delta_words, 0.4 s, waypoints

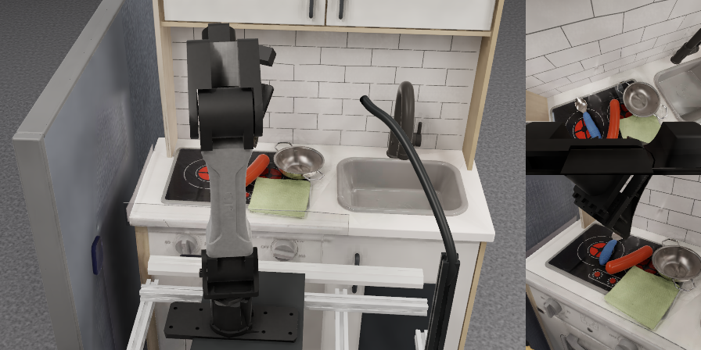R -36 738 1196, 27 74 61, 90 2 -43, 45. Camera 914, 0 56 83, 100 0 0

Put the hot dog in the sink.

R left 2 down 30 near 2 tipnear 2 cw 4 open 1
